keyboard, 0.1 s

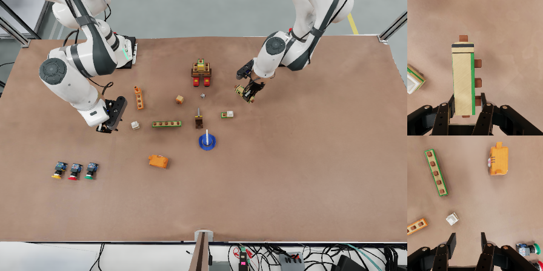R -390 724 311, 0 100 0, -24 0 -97, 45. L 229 860 520, -3 100 2, 73 1 68, 43. Camera 928, -2 94 33, 100 2 0

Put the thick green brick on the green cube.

R> x1 L> s1 x41
